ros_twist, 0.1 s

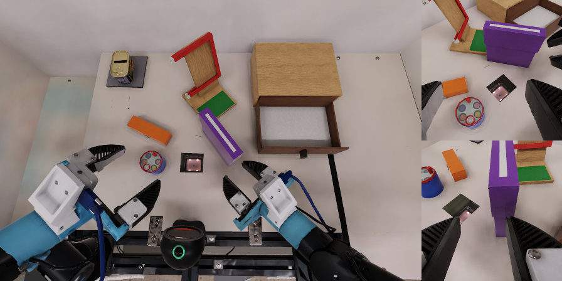R 195 -90 103, 65 57 -49, 63 -77 -6, 49. L 194 127 200, 62 -54 -57, -66 -75 0, 92. Camera 142 -26 585, 28 1 -96, 0 -100 -1

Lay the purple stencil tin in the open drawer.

right_twist: {linear: {x: -0.005, y: 0.004, z: 0.006}, angular: {x: 0.05, y: 0.01, z: 0.03}}
right_gripper: {position: 0.050}
left_twist: {linear: {x: 0.000, y: 0.000, z: 0.000}, angular: {x: 0.00, y: 0.00, z: 0.00}}
left_gripper: {position: 0.093}
